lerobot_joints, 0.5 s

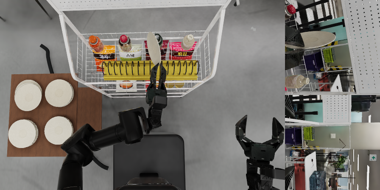R joints 85 -25 -43 -152 -48 -15 -10, 319 -410 365, 100 -10 -1, -10 -100 0, 94. L joints -28 17 -60 -118 44 35 68, 520 -53 260, 97 -11 -20, -14 -98 -13, 4. Camera 313 -10 1097, 10 3 -99, -1 -100 -4
{"right_j1.pos": 84.9, "right_j2.pos": -25.4, "right_j3.pos": -43.1, "right_j4.pos": -151.6, "right_j5.pos": -47.5, "right_j6.pos": -15.0, "right_j7.pos": -10.5, "right_grip.pos": 100, "left_j1.pos": -27.9, "left_j2.pos": 17.4, "left_j3.pos": -59.8, "left_j4.pos": -118.0, "left_j5.pos": 44.4, "left_j6.pos": 35.3, "left_j7.pos": 68.2, "left_grip.pos": 4}

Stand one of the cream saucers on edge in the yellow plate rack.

{"right_j1.pos": 84.9, "right_j2.pos": -25.4, "right_j3.pos": -43.1, "right_j4.pos": -151.6, "right_j5.pos": -47.5, "right_j6.pos": -15.0, "right_j7.pos": -10.5, "right_grip.pos": 100, "left_j1.pos": -42.5, "left_j2.pos": 10.0, "left_j3.pos": -69.6, "left_j4.pos": -111.2, "left_j5.pos": 71.0, "left_j6.pos": 22.5, "left_j7.pos": 71.7, "left_grip.pos": 0}
